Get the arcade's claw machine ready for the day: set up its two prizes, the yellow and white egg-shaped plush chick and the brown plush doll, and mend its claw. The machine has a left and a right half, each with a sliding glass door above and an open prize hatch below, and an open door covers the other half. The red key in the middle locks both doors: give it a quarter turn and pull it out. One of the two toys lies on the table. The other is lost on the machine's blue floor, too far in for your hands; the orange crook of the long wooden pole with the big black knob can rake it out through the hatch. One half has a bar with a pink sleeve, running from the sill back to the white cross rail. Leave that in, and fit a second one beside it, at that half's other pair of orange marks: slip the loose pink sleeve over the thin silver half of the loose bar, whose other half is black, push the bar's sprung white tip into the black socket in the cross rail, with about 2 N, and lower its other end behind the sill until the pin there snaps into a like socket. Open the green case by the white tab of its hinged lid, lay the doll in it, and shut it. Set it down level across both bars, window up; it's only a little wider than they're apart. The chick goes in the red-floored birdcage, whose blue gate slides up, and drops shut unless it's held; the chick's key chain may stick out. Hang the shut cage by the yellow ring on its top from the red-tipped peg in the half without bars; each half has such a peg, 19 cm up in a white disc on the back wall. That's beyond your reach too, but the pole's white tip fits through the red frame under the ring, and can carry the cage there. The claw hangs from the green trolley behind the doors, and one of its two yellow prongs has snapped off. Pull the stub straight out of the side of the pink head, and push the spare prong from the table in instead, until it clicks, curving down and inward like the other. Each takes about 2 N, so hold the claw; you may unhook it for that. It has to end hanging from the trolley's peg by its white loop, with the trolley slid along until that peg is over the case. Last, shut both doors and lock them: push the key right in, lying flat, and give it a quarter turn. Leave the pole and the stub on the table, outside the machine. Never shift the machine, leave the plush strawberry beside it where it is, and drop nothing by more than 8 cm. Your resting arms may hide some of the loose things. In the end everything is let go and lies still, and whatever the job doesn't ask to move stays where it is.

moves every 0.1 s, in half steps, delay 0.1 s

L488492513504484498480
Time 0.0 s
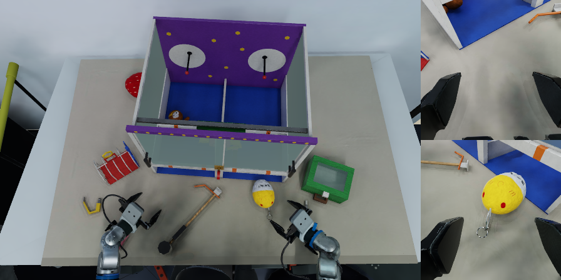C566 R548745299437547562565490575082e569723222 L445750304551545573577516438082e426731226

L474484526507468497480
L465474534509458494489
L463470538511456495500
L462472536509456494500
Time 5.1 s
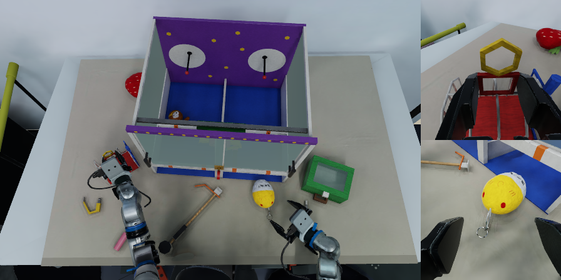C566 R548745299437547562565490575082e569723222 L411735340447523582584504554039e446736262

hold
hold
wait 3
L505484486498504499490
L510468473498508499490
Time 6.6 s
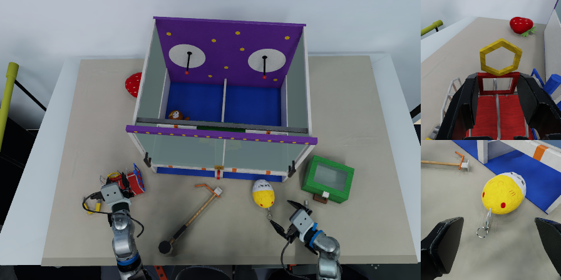C566 R548745299437547562565490575082e569723222 L420733321471526592596503529039e441741243

L545484468506528502490
L554482480506528502490
L569486486506532502490
L561490487503528502490
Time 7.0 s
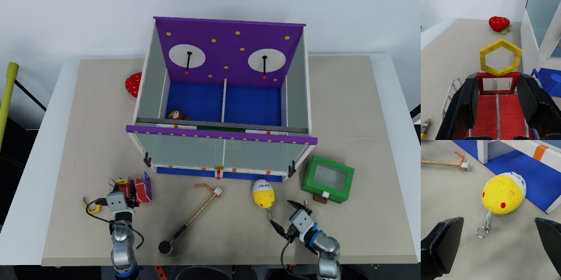C566 R548745299437547562565490575082e569723222 L429732316488524596599503512039e440741236

L568490495504528501490
L576492498504530501490
L568496497502528501490
L563502498502526501490
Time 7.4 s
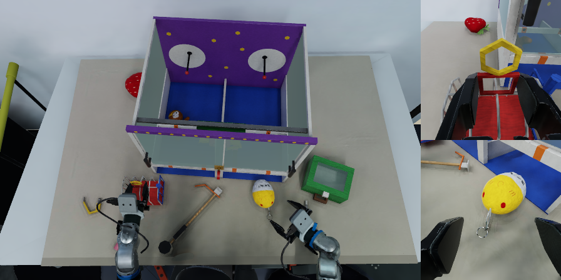C566 R548745299437547562565490575082e569723222 L440731315504523597600502495039e440741234

L560506499502526501490
L543516499503518502490e490496483
L518524498502508501490e492496477
L504518498
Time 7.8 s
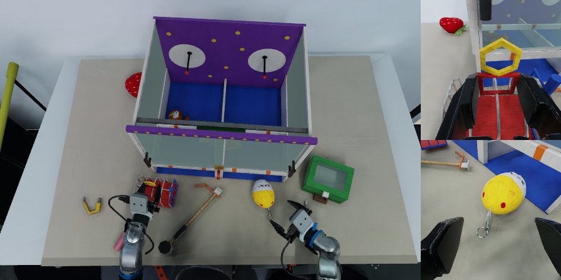C566 R548745299437547562565490575082e569723222 L450733315517523596598502482039e439741233

hold
L498500499502500501522
L497502498500500503522
L497500498500500503515
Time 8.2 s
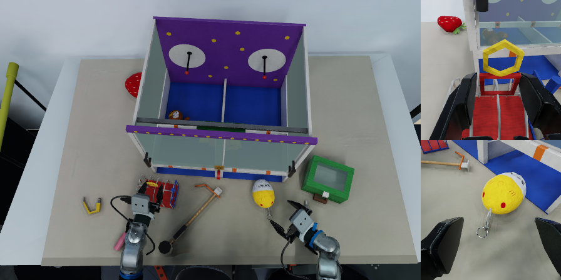C566 R548745299437547562565490575082e569723222 L450735316518523596598502481052e439741232

hold
hold
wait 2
R492502501504516505500
R486502502507530507500
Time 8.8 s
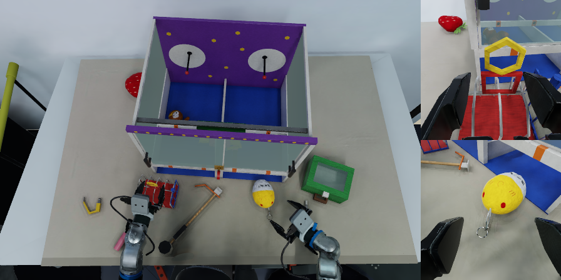C566 R548745299437546562566490574082e568723221 L450735315517523596598503482060e439741232

R479502502510540510500
R479498505511542508500
R479500505509542509500 L495492479
R479502502509540509500 L494486461
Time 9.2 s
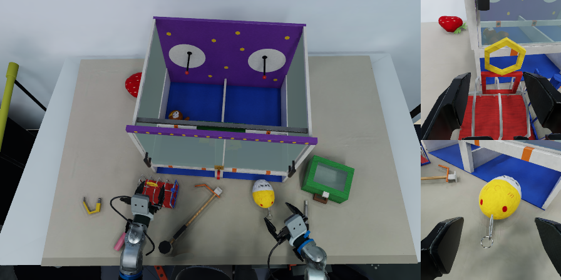C566 R545745300451539578583492555082e561728215 L449735315517523596598503482060e438740231

R477504501509540509500 L493480448
R476506500509542509500 L493476448
R473504500509540509500 L510486458506514495492
R473502500509540509500 L528498468513528492492
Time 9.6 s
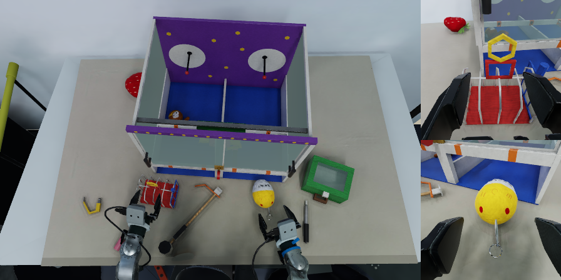C566 R543746300472532591595496531082e551732210 L448732306517523596598504481058e438739223

R477498501506524505500 L535504476516532492484e493482458
R483496500504508501500 L530506482515528493484e492484470
R488496499 L528504485512526494488
R491498499 L517502493506516495495
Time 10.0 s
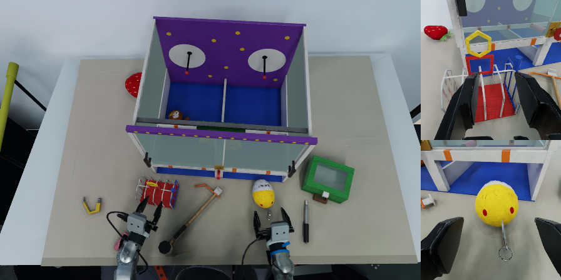C566 R541746301485528595599497517082e543734208 L453732302534514593594503465039e437736216

R491500499 L513506492504512498500
R491500499 L513508489502512497500
R492500497 L513510489504514495500
R496498499e510496497 L513510489504514495500
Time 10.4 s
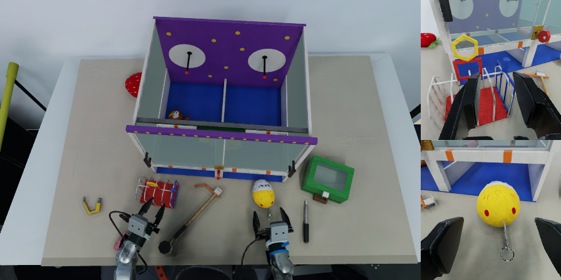C566 R541747301484528595598497517082e543734208 L455732301543509590590504457036e437736216

R497498500e511496498 L513510489504514495500
L509508491502508497500
L504506495
L501506498
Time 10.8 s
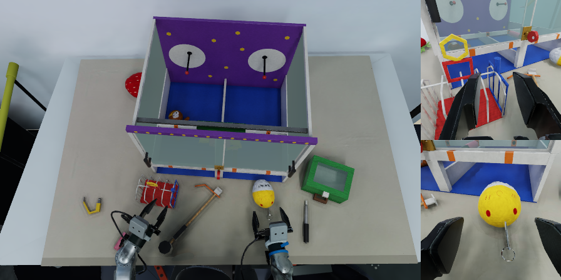C566 R540746301484528595598497517082e544733208 L457732300549506587587504451036e437736215

L500506500
L500506500
L498508499
L498506499
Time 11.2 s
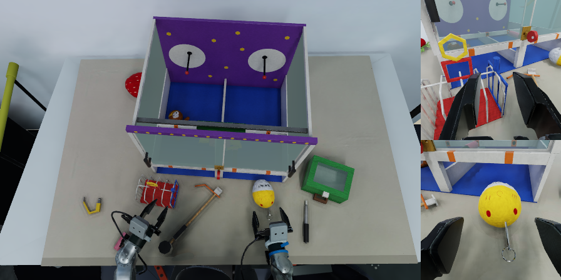C566 R540746301484528595598497517082e544733208 L457733299549506587587504450036e437736215

hold
hold
hold
R500512520
R501526540
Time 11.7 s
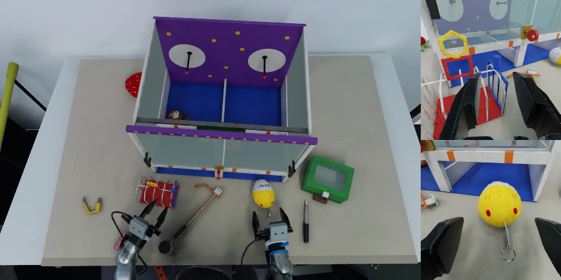C566 R540747301484528595598497517082e544734209 L457733299549506587587503451036e438736215

R498528550
R499530546
R500518527496500499495
R500512510496500499495
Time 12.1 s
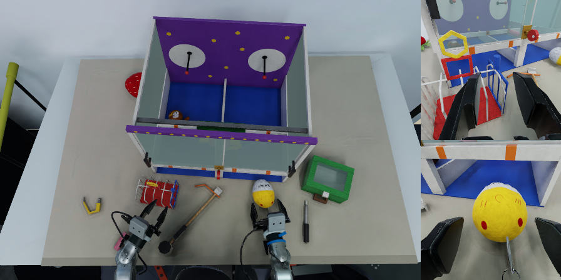C566 R540750309483528595598498518081e545737215 L457733299549506587587503451036e438736215

R500504503498500499490
R500498503501500498490
R500498503501500498490
R500496503503500500490
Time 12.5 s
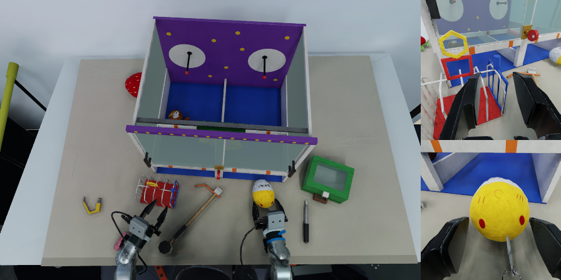C566 R540752309483530594598498518069e545738217 L457733299549506587587503451036e438736215

R500496503503500500490
R500496503501500498490
R502498501501500498490
R500500500500500500490
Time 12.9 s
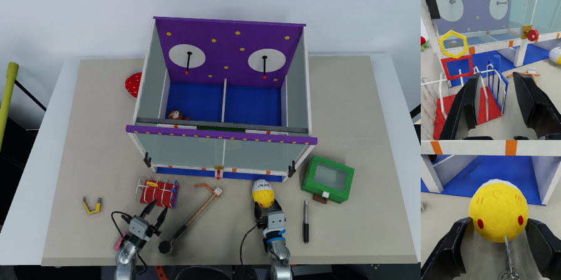C566 R540751309484529594598498518055e545738217 L457733299549506587587503451036e438736215

R500500500500500500490
R500500500500500500495
R500500500500500500495
R500500500500500500495
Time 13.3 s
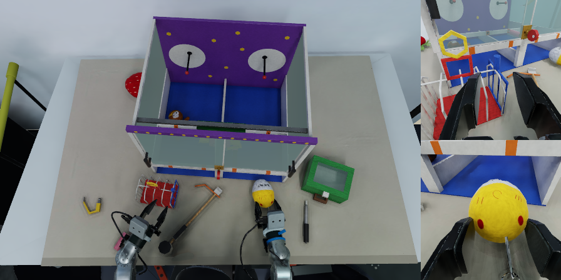C566 R540751309484529594598498518054e545738217 L457733299549506587587503451036e438736215

R500500500500500500505
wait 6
R503472490
R502444480
R501440478
R482442480499486502500
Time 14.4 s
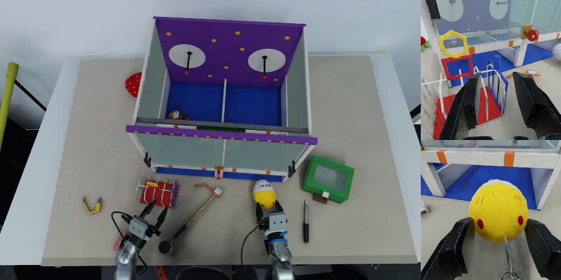C566 R540746308484528594598497518054e546737216 L457733299549506587587503451036e438736215

R465444480499472502500
R448458483499460502500
R442476488498454503500
R441490492498454503500e545484523
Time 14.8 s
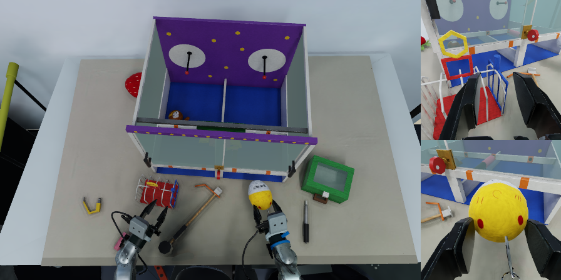C566 R534737305469528591594496534054e552735217 L457733299549506587587503451036e438736215

R440494494498454503500e545484527
R440498494498454503500
R440496494499454504500
R447500494498460503500 L518508523
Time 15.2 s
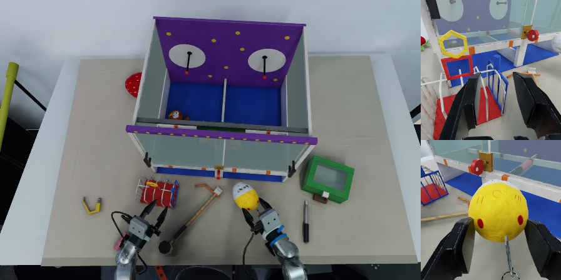C566 R523735304444529578581496559054e559733222 L457733299549506587587503451036e438736216

R455500495496464502500 L536516546499502502500
R459502495496468502500 L547524561
R452504498496464502500 L542526555
R443506501496458502500 L535520550
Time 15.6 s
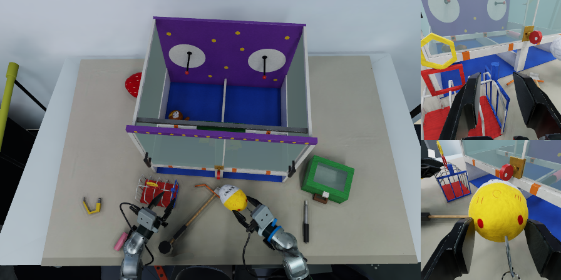C566 R514734303428528564565496576054e562733230 L463735307550505586586503449036e439739223

R435510505497456500500 L522514531496500502495
R431518510497456500500 L509508514497500500495
R430526516496458499500 L503504502497500500490
R428530522496460499500 L502504501497500500490
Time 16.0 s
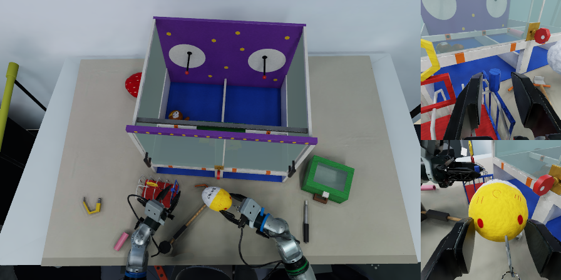C566 R501735303413527542542497591054e561733241 L466737312551507586586503449030e440741228

R446528518496470499500 L502500501500500500490
R451536517497474498500 L503500502500502500490
R447542519498476499500 L502500501500500500490
R460530518501482498500 L502500501500500500492
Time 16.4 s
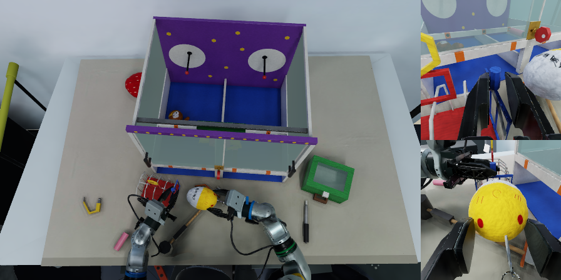C566 R490740305407528523523499597054e557734252 L467737312550507586586503449016e440741228

R471536513501488498500 L500498500500500500494
R473540513501492498500 L500498500502500501495
R479526512 L502474501502500501495
R493510510 L502450501500500500495
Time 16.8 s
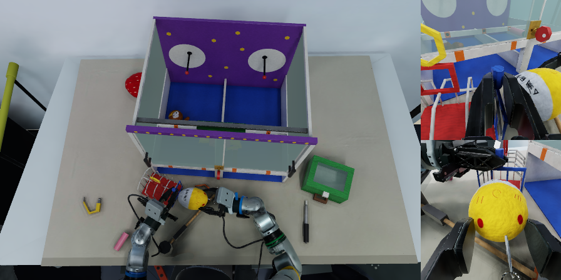C566 R483747307405528515515499599054e551735257 L467737312550508586586503449011e440741229

R503498507 L500436500501500498505
R501494508 L498440499
R501494508 L500450497
R501494506 L501468498
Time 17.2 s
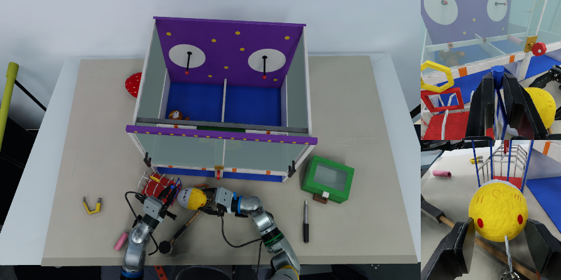C566 R483748307405529514515499599054e550735257 L467728312550508586586503450011e438740232

R500496503 L500474500
R500496503 L500476500
R500496503 L500474500e482490512
L500474500e482488512
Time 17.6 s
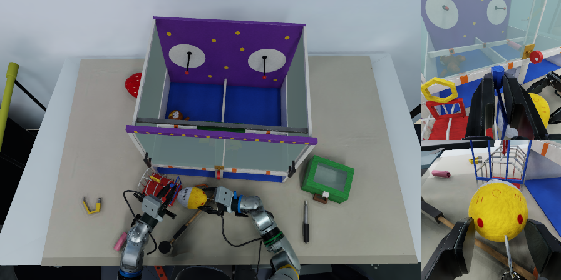C566 R483748308405529515515498599054e550735258 L467724312550508586586503450011e436740234

L500476500
L500476500
L498476499
L498482499
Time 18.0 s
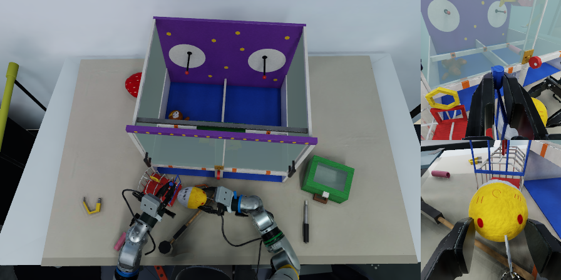C566 R483748308405529515515498599053e550735258 L467721312550508586587503450011e434738236

L498490499
L499494502
L499494502
L499494502
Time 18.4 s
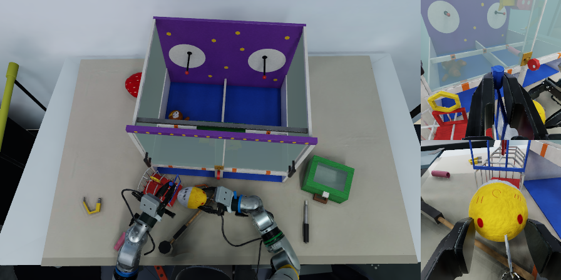C566 R483748308405529515515498599053e550735258 L467720312550508586586502450011e434738237

L499494502
L499496502
L499496502
L497496500
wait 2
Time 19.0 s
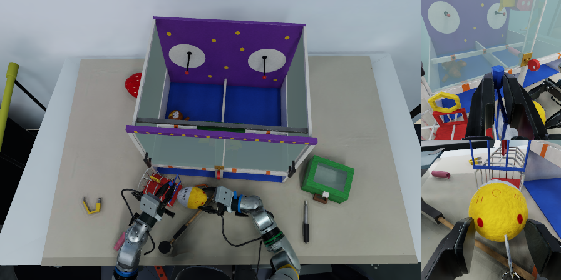C566 R483748308405529515515498599053e550735258 L467719312550508586586503450011e434738237

hold
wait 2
Re521482512
Re539462525
R498502496e546448535
